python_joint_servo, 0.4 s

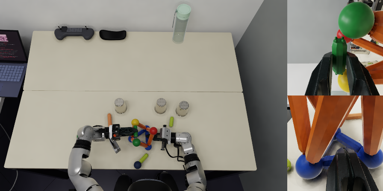R joints -33 -19 19 37 17 -17 72, 286 -19 33, 13 98 -16, 99 -13 2, 0. L joints -50 51 -37 36 71 -77 42, 283 36 140, 2 -100 -1, 0 1 -100, 16. Camera 39 2 1020, 42 -1 -91, -4 -100 -1
right.servo_j([-0.581, -0.336, 0.335, 0.641, 0.302, -0.290, 1.253])
right.gripper.move(0.000)
left.servo_j([-0.875, 0.883, -0.639, 0.636, 1.247, -1.343, 0.733])
left.gripper.move(0.016)

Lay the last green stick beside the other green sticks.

right.servo_j([-0.573, -0.336, 0.339, 0.645, 0.304, -0.272, 1.252])
left.servo_j([-0.906, 0.926, -0.699, 0.603, 1.119, -1.327, 0.680])
left.gripper.move(0.000)
